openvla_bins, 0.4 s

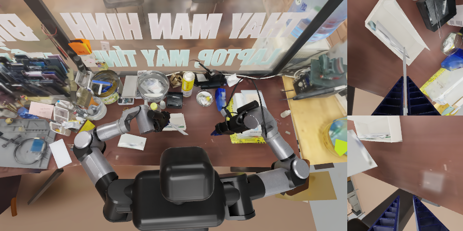R 224 105 1080, -53 29 80, 85 10 52, 24. L -32 42 1106, 32 7 95, 54 -84 -12, 8. Camera 1262, 0 -31 -95

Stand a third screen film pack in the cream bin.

128 127 128 129 127 128 60 114 121 129 101 79 54 0
